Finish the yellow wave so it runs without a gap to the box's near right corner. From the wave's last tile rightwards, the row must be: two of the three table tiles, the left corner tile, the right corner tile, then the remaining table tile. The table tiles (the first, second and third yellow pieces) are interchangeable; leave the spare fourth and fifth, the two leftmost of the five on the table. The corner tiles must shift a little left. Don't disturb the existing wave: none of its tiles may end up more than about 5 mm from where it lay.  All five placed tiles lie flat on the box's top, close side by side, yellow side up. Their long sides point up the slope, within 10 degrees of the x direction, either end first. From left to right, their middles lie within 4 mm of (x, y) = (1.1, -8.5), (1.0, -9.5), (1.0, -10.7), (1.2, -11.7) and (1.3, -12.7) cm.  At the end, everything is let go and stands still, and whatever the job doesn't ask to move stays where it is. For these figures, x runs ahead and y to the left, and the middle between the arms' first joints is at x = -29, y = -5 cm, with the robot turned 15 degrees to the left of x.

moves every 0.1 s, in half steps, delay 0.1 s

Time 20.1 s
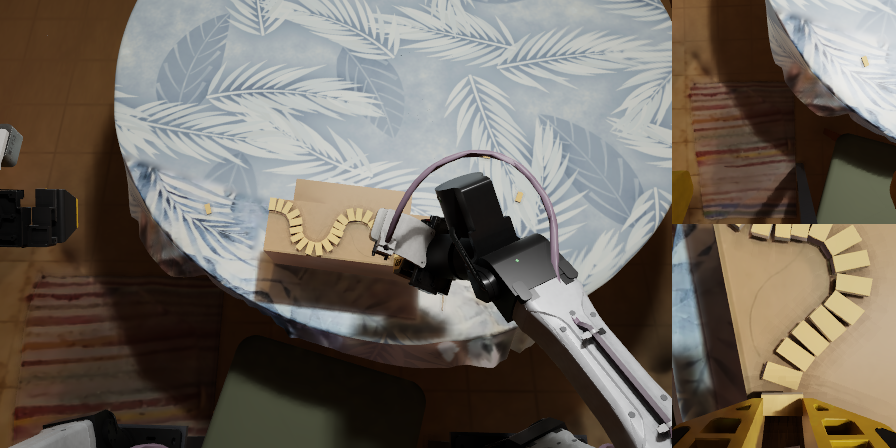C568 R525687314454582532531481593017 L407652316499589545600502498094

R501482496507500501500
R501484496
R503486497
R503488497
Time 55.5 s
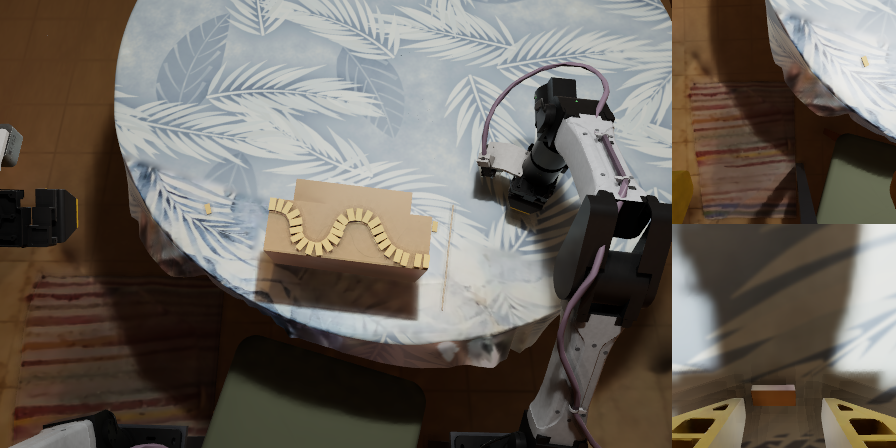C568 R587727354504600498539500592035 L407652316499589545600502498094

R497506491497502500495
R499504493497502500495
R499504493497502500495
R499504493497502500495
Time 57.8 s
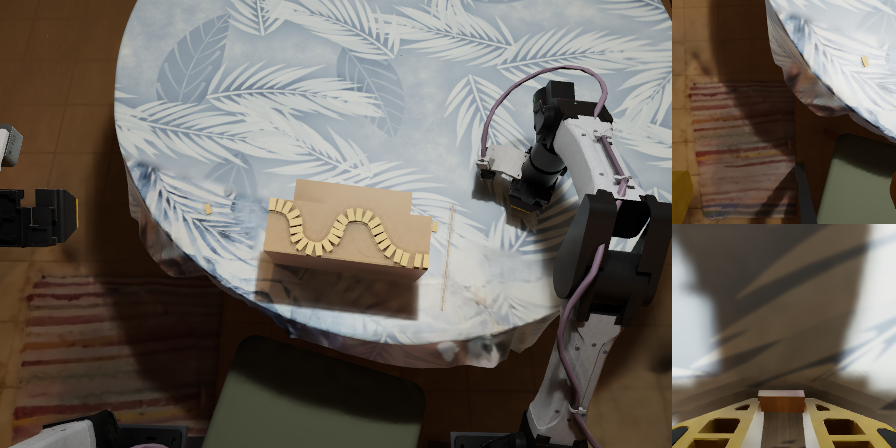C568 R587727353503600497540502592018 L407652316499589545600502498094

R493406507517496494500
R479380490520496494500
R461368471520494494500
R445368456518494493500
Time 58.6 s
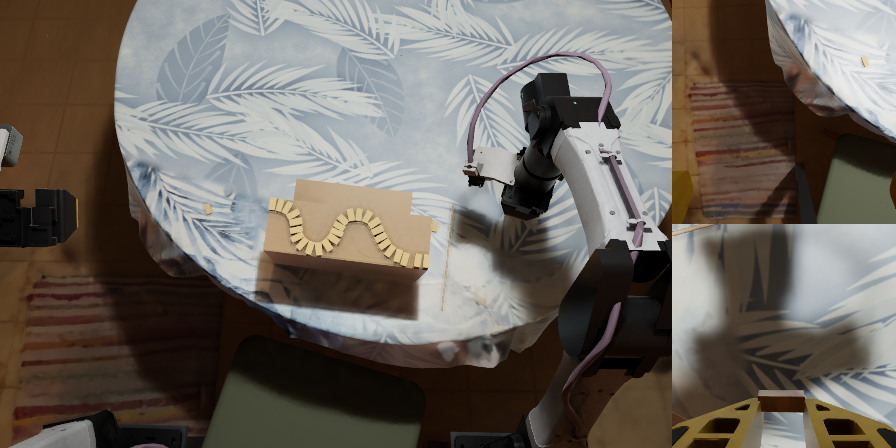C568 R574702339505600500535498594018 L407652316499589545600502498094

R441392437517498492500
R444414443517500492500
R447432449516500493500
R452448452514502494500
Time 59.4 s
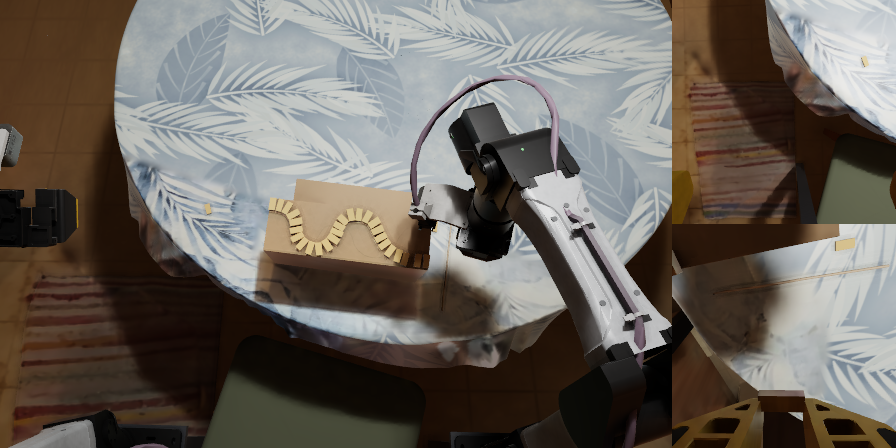C568 R551687316509600502528495596018 L407652316499589545600502498094

R469492483517504494500
R469492488518502496500
R479486496518502499500
R484484501518502499500
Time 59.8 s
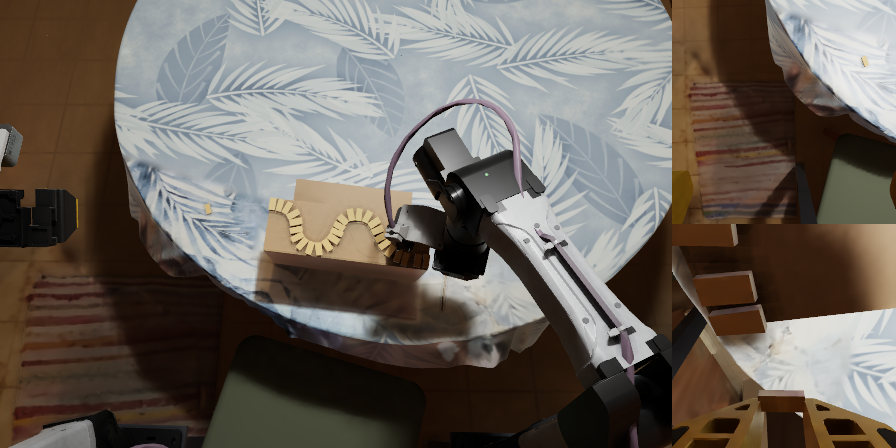C568 R546690312512599502528495596018 L407652316499589545600502498094

R487484504518502499500
R487486504517500500500
R487486504517500500500
R489484506517498500500
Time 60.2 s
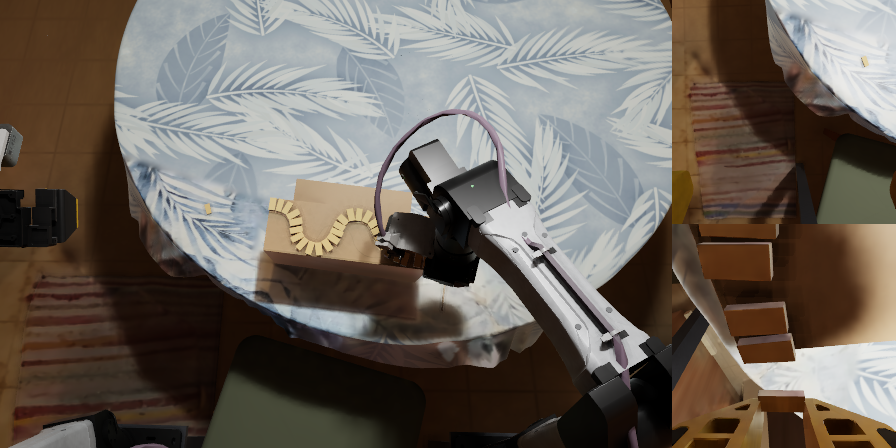C568 R544692310513599503528493596018 L407652316499589545600502498094

R487482507517498500500
R487484510518496499500
R491482511518498499500
R494480511517498500500
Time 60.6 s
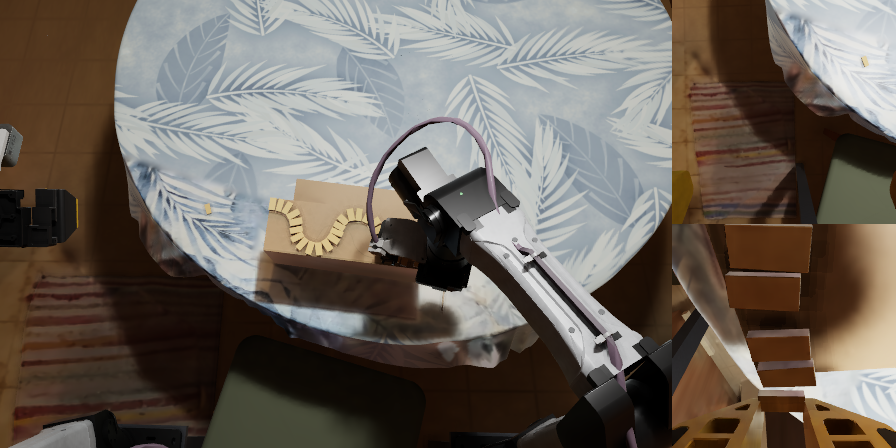C568 R542693309514599504527492596018 L407652316499589545600502498094

R498478513516500502500
R500476514516500502500
R500476514516498502500
R498476513516498502500
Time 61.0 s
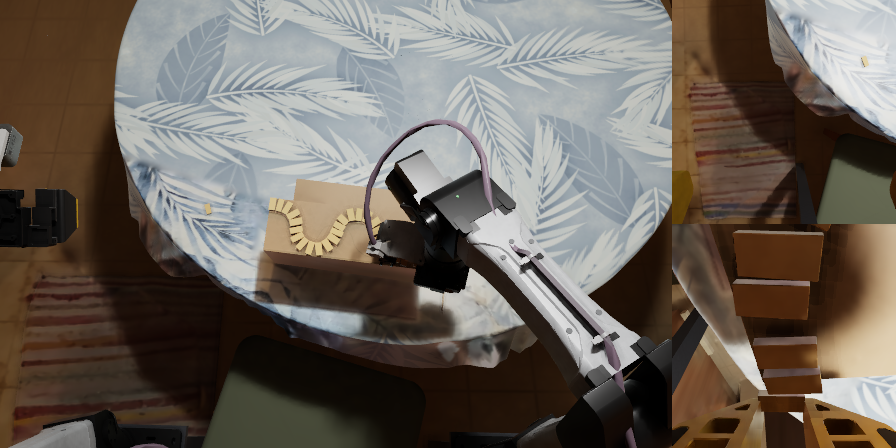C568 R542693309514599506527491596018 L407652316499589545600502498094

R499480510513498502500
R499486507508500500500
R500494506
R500498503
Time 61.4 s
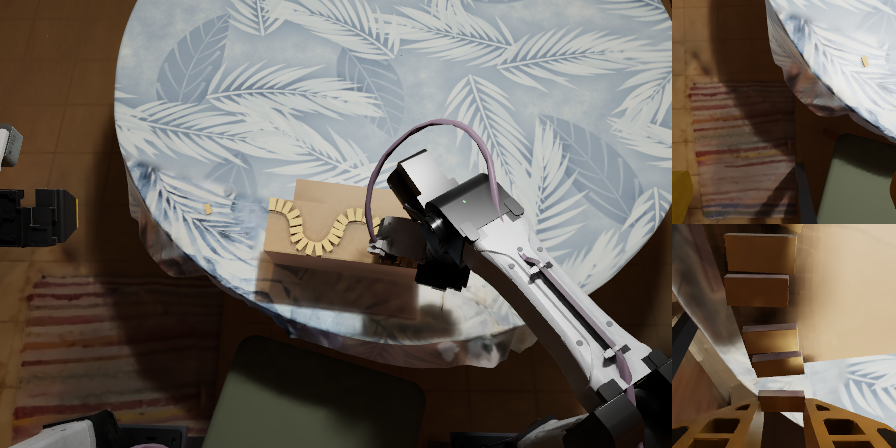C568 R542691310514598511526486596018 L407652316499589545600502498094

R499498504
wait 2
R496498501500498503500
R493498501
R490500501500498506500
R487500501499498507500
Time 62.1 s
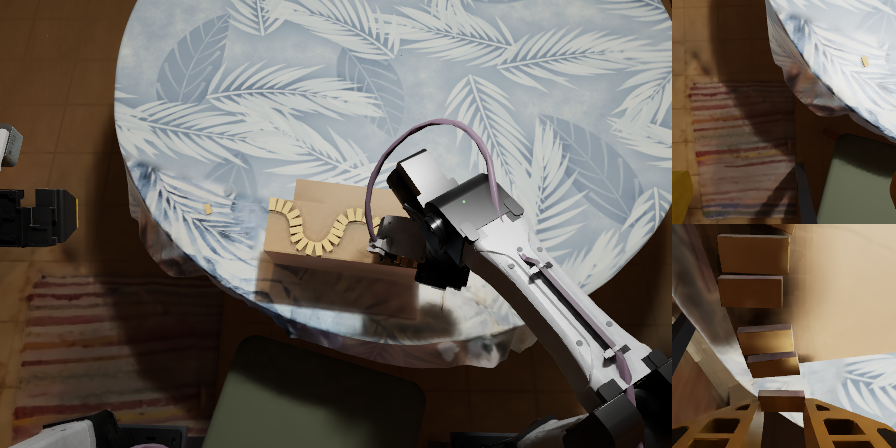C568 R541691311514598512526485595018 L407652316499589545600502498094

R490500499499498507500
R492500497497498506500
R493500499
R494500497
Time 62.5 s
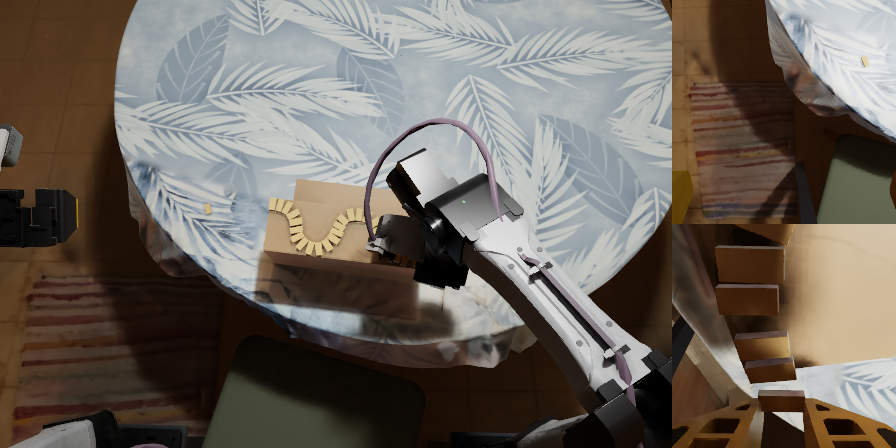C568 R541691311513598512526485595018 L407652316499589545600502498094

R494500497
R494500497
R496500499
hold
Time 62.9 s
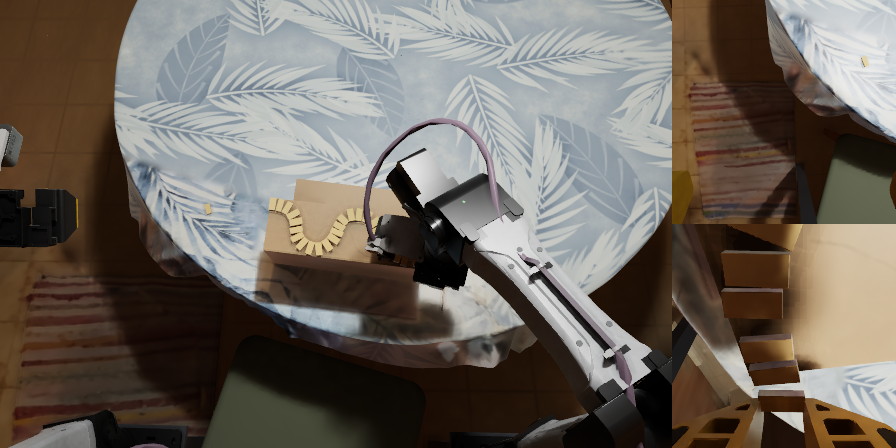C568 R540691311511599511526486595018 L407652316499589545600502498094

hold
hold
hold
hold
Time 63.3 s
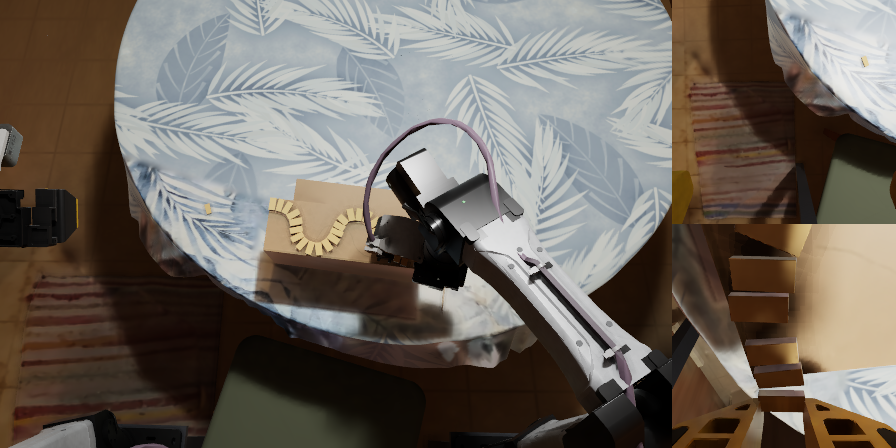C568 R540691311511599511526487596018 L407652316499589545600502498094

R496498501
R491498503503498500500
R490498504
R486498503504498501500
R484498504
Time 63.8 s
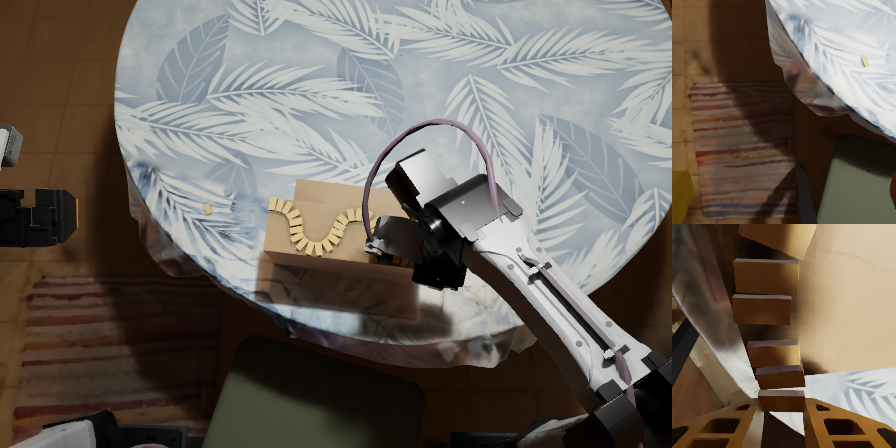C568 R540691311510599511525487596017 L407652316499589545600502498094

R484498504506500503500
R484498504506502503500
R484500504506502503500
R489500500
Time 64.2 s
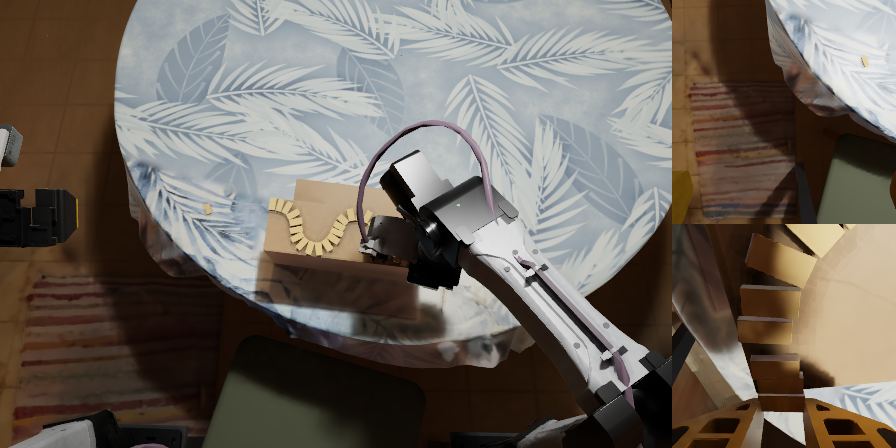C568 R537691311509599514524485596017 L407652316499589545600502498094

R494500500
hold
hold
hold
hold
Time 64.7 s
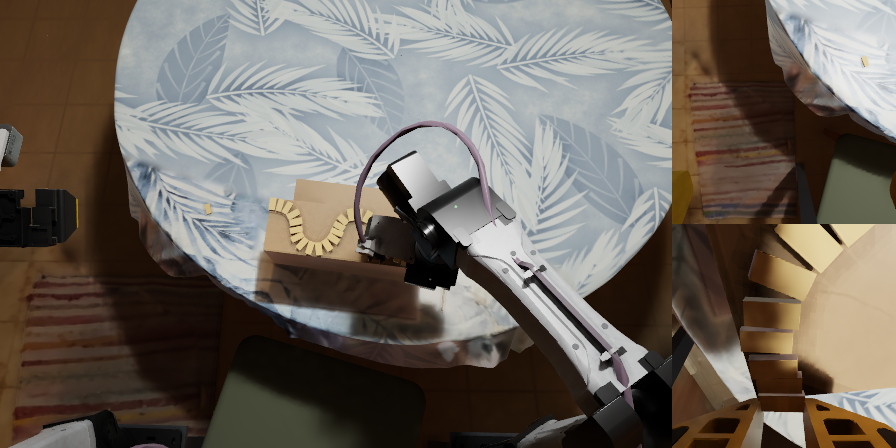C568 R537691311508599514524484596017 L407652316499589545600502498094

R496500499
R493502499500504503500
R496502499
hold
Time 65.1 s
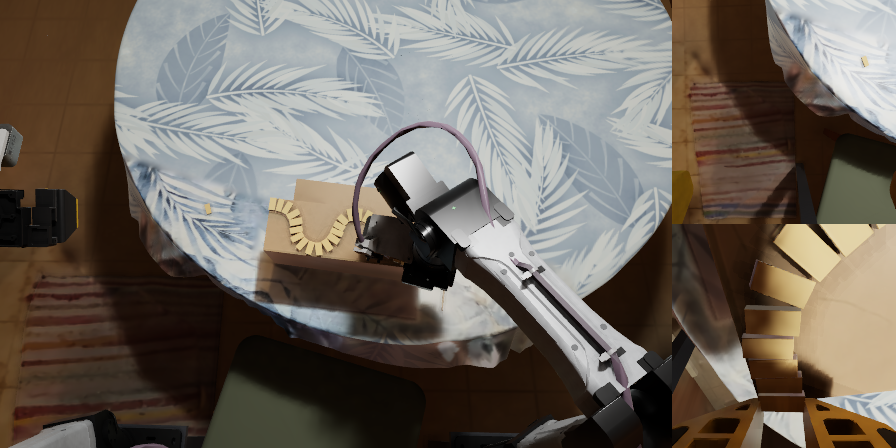C568 R536691311508599515525484595017 L407652316499589545600502498094

hold
hold
R499502499499500501514
R499502499499500501509
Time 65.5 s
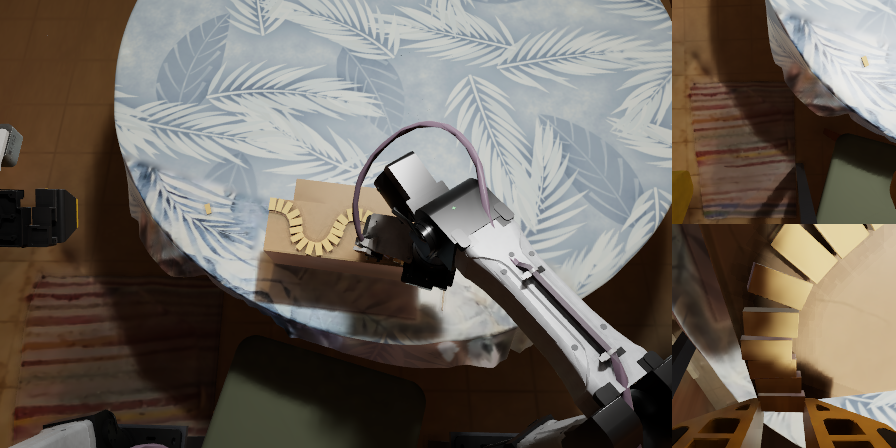C568 R536691311508599515526484595023 L407652316499589545600502498094

hold
hold
hold
hold
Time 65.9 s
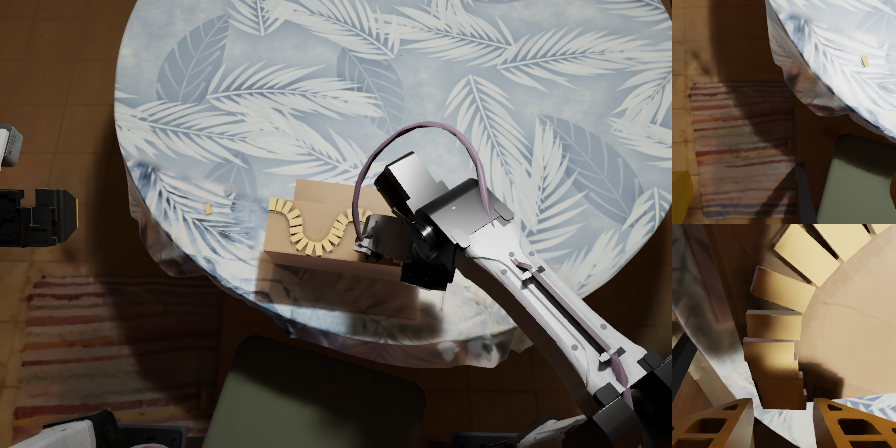C568 R535691311507599514526484595027 L407652316499589545600502498094

hold
R503486497506500503500
R503470497511500506500
R506458494514500509510
R507458493513500507510
R506464492511500506505
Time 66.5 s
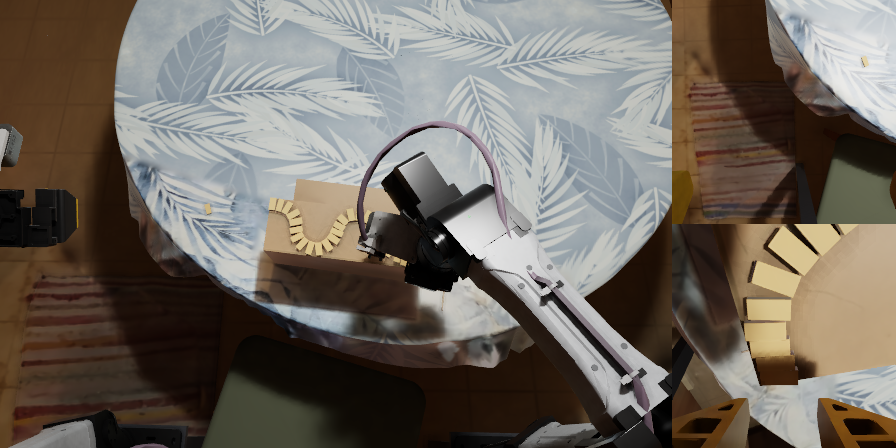C568 R535685311503598521527479594034 L407652316499589545600502498094

R504468493510500504500
R504480496506500503500
R503492497
hold
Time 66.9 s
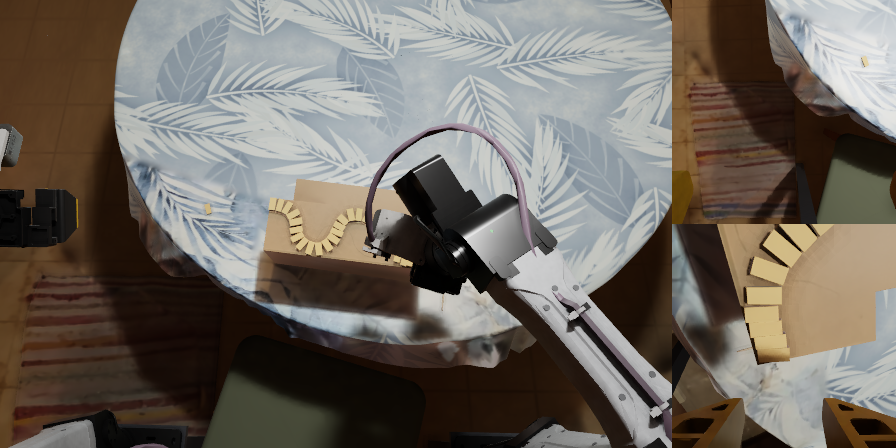C568 R536680310499596526528475593036 L407652316499589545600502498094

hold
hold
hold
hold
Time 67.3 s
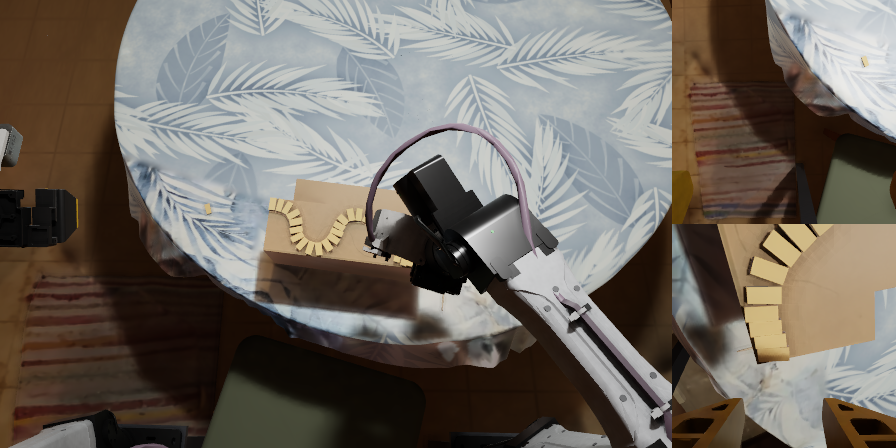C568 R536680310499596527528475593036 L407652316499589545600502498094

hold
hold
hold
hold
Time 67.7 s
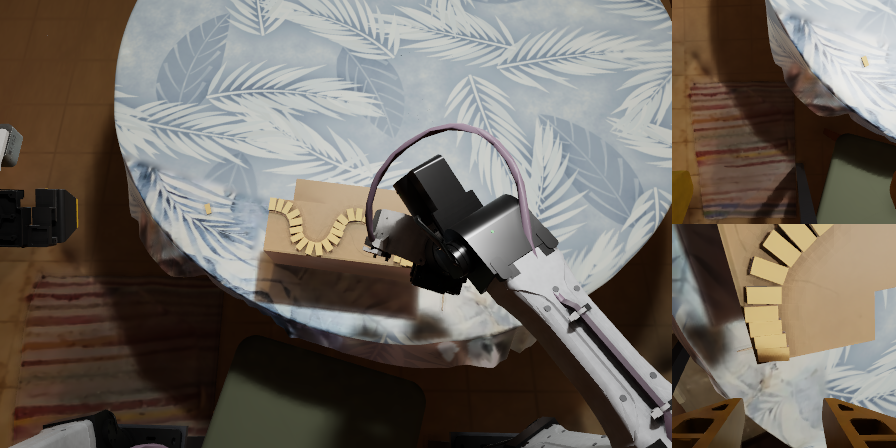C568 R536680310499596527528475593036 L407652316499589545600502498094

hold
hold
hold
hold
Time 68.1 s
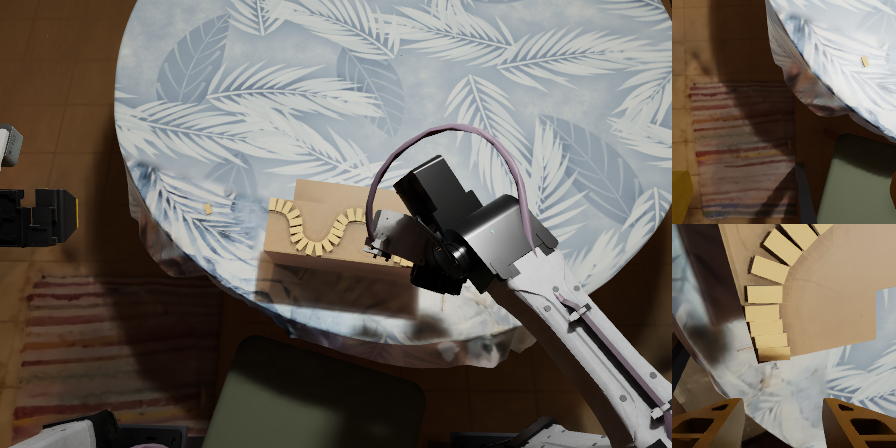C568 R536680310499596526528475593036 L407652316499589545600502498094

done
